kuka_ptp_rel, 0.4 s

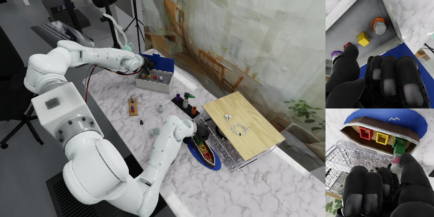R joints -82 -77 66 -99 -100 28 55, 486 -187 102, 21 27 -94, -80 59 -1, 16, tips 6 -128 191, 19 -145 184, 11 -119 114, 15 -111 103, 21 -115 96. L joints 39 -31 -16 -83 25 36 -21, 552 392 122, 8 -12 -99, 80 60 -1, 33, tips -31 135 201, -23 167 201, -11 118 119, -7 114 105, 2 117 92. Camera 42 -428 964, 37 47 -80, 79 -61 0

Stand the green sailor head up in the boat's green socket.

R: PTP_REL {A1 0.58, A2 -0.29, A3 -0.22, A4 1.62, A5 -0.04, A6 0.02, A7 -0.62}
R: GRIP(0.0)
L: GRIP(35.5)
